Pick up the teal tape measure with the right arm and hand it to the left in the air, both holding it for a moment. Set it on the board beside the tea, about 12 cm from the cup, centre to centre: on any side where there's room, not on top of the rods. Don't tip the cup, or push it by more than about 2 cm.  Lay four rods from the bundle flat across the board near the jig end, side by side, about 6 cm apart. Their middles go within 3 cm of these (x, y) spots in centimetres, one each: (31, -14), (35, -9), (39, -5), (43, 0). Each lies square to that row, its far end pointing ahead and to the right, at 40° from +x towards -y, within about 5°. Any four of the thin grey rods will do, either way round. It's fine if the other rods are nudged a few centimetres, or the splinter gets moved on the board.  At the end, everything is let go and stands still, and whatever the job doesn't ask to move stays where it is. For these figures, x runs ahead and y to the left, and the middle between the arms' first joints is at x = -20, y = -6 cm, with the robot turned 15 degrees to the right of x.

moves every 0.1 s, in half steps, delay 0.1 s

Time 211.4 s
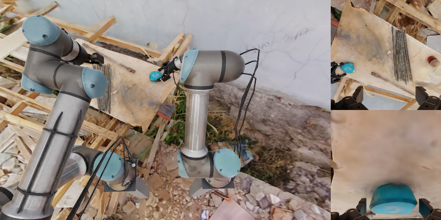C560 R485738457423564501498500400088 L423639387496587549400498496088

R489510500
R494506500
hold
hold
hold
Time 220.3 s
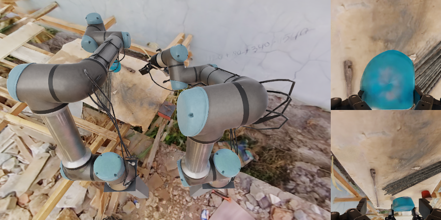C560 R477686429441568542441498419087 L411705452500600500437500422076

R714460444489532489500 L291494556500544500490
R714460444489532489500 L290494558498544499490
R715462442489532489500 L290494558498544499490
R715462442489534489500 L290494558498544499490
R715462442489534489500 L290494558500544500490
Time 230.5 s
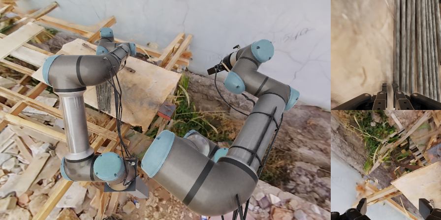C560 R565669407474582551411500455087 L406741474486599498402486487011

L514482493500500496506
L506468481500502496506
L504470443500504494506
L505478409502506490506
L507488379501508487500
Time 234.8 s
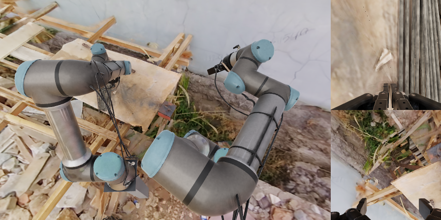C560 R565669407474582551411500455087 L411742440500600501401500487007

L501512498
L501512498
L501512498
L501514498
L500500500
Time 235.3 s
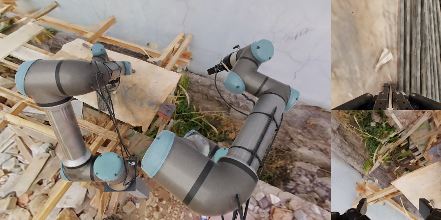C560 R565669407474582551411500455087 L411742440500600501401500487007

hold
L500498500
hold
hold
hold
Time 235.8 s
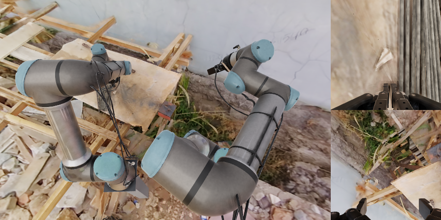C560 R565669407474582551411500455087 L411742440500600501401500487007

hold
hold
L496488498500500504505
L493476497501500509505
L484476496499500517505
L478480495498500525505
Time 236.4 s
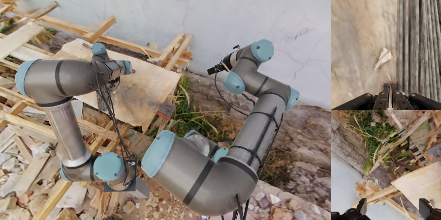C560 R565669407474582551411500455087 L410740440497600500401497487009

L474488494497500529500
L473494491495500533500
L479496493496500524500
L485496494497500518500
L491498496498500510500
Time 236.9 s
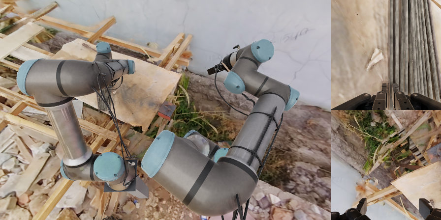C560 R565669407474582551411500455087 L407739439483599498402483488012

L496498498
hold
hold
hold
hold
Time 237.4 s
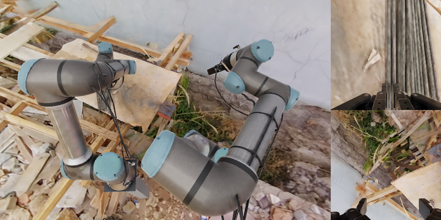C560 R565669407474582551411500455087 L406739439481598498403481488012

hold
L500504500
L500510500500498500500
L501514498
L501520498
L501518498
L501516498
L501510498
L503508499499500497500
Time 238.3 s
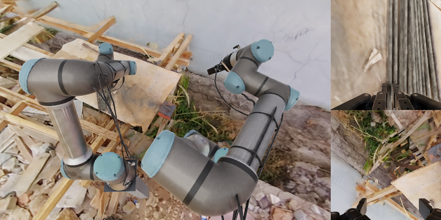C560 R565669407474582551411500455087 L406741439481598498403481487012

L505506498
L507506499500500494500
L511504500501500492500
L513504501502500490500
L513502499502500490500
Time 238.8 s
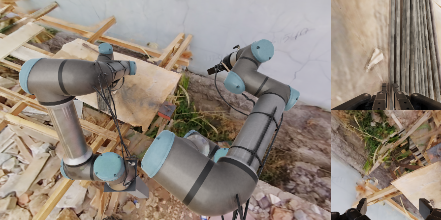C560 R565669407474582551411500455087 L407741439483599498402483487012

L515502500500500489500
L510502498501500483500
L505502498502500479500
L501504498504500476500
L496504498504500474500
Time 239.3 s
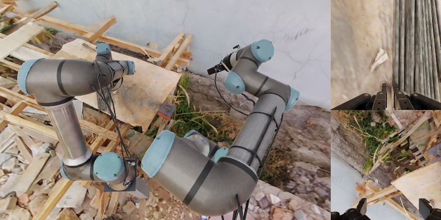C560 R565669407474582551411500455087 L409741439491600499401491486012

L496506498502500479500
L496506498502500486500
L497506497499500493500
L497506497
L497508497498500499488
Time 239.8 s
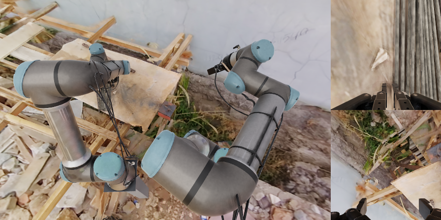C560 R565669407474582551411500455087 L409741440500600501401500486012

L497508497498500499488
L497508497498500499488
L497506497
L498506495500500500493
hold
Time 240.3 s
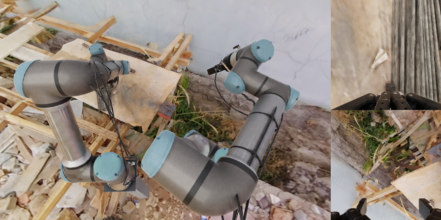C560 R565669407474582551411500455087 L409741439500600500401500486000

L499494497
L500486500
L502476501
L502476501
L504472502
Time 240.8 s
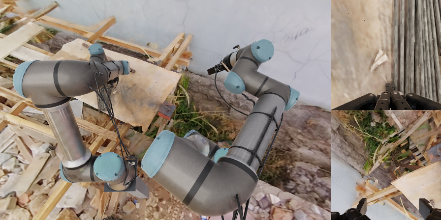C560 R565669407474582551411500455087 L409740439500600500401500486000

L506470502
L509466504
L511466505
L509472504
L507480503
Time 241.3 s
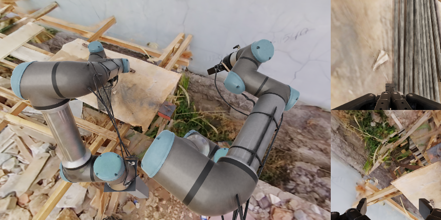C560 R565669407474582551411500455087 L410736439500600501401500486000

L503486503
L503490503
L501494503
hold
hold
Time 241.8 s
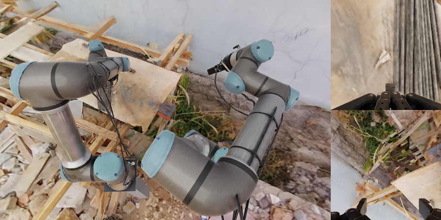C560 R565669407474582551411500455087 L410735439500600501401500486000

hold
hold
hold
L493506497499500508514
L487508495497500518511
L482512490495500528511
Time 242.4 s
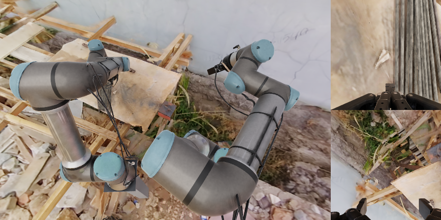C560 R565669407474582551411500455087 L410735439498600501401498486000

L478516486494500534511
L479524487494500530505
L483532489496500526500
L489528491498500516500
L493522495498500510500
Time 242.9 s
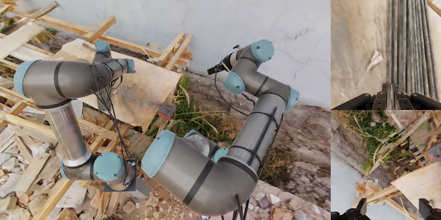C560 R565669407474582551411500455087 L407737438484599499402484486011

L497514497
L499510497
L499506497
L499506497
L499504497
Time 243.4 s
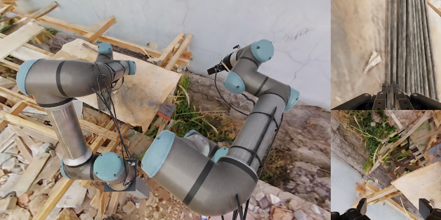C560 R565669407474582551411500455087 L406739438481598498403481487011

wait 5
L500500500
L500504500
L502506501
L502506501
L500506500
L500508500
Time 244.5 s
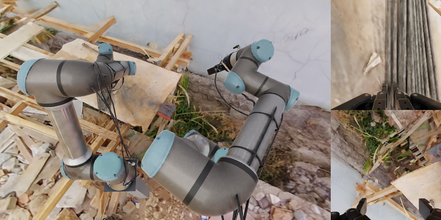C560 R565669407474582551411500455087 L406740438481598498403481487011

L500506500
L500506500
L500506500
L500506500
L500506500
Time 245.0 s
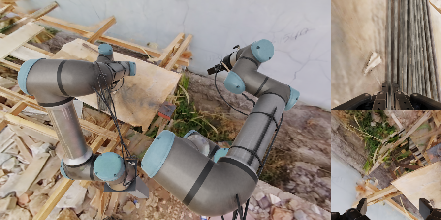C560 R565669407474582551411500455087 L406741438481598498403481487011

L500506500
L500506500
L502506501
L502508501
L500500500
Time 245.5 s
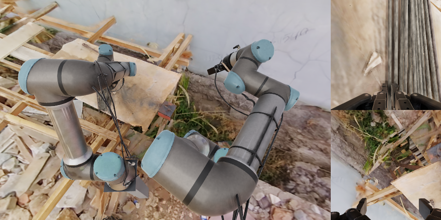C560 R565669407474582551411500455087 L406741438481598498403481487011

hold
L501498498
L501496498
L501494498
L502492501
L501490503
L503490503
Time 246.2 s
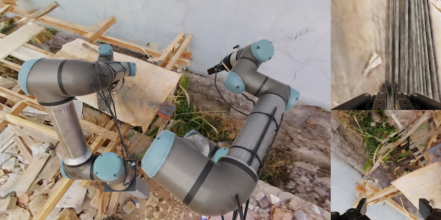C560 R565669407474582551411500455087 L406741437481598498403481487011

L503492503
L503494503
L501494503
L501494503
L501496503
L501498503
L501502503
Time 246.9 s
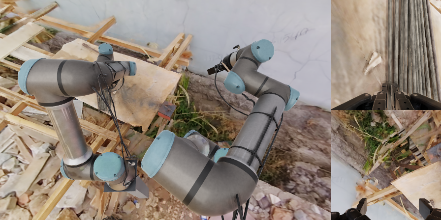C560 R565669407474582551411500455087 L407740438481598498403481487011

hold
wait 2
L500504500500498500489
L500504500500498500489
L498504499500498500489
hold
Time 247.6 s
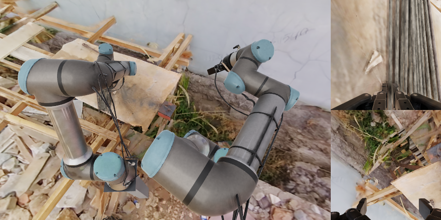C560 R565669407474582551411500455087 L407740438481598498403481486006

L498502499500500500494
hold
L501496498
L501490498
L503482499500500494500
L504474500500500489500
L504468500502500484500
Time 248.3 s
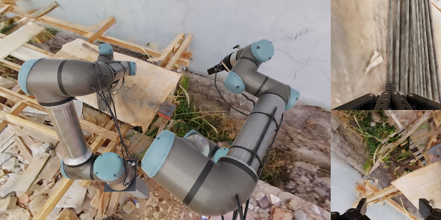C560 R565669407474582551411500455087 L407740438482598498403482486000

L504472502502500486500
L506472502503500482500
L506470500505500478500
L508468501504502474500
L508470501504502476500
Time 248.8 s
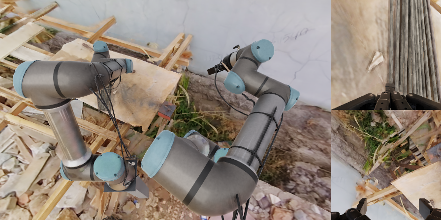C560 R565669407474582551411500455087 L408736438492600499401492485000

L506476502503502482500
L504482502503500488500
L502488501502500494500
L500492500
L500494500
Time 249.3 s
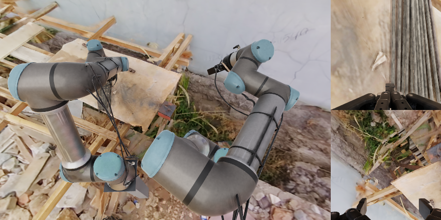C560 R565669407474582551411500455087 L408734438499600500401500486000

L500496500
hold
hold
hold
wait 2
L498500499501488503517
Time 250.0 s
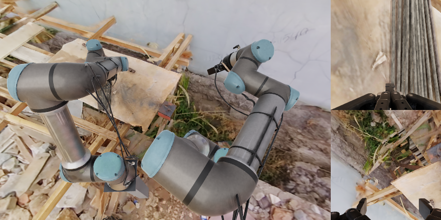C560 R565669407474582551411500455087 L408733438500600501401500486000

L497502501502478505517
L494502500507456509517
L494504500510438513517
L490504498515422517511
L490506498516412520500
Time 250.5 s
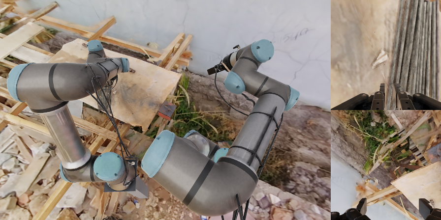C560 R565669407474582551411500455087 L408734438495600503406496467018

L488506497517406522500
L488506497517402522500
L488504497517402522500
L486504496519400523500
L486504496519400523500
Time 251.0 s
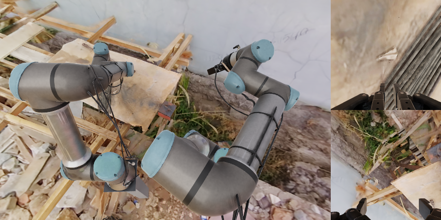C560 R565669407474582551411500455087 L406734437481598506434492425018

L486504496519400523500
L487506495519400523500
L487508495517400522500
L489508495517406522500
L491506496516410520500
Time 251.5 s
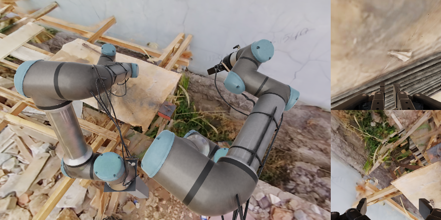C560 R565669407474582551411500455087 L404735437468595501481495402018

L493514497513430516500
L494522498510446513500
L496522500505466509500
L497518501502480505500
L499512502501490503500
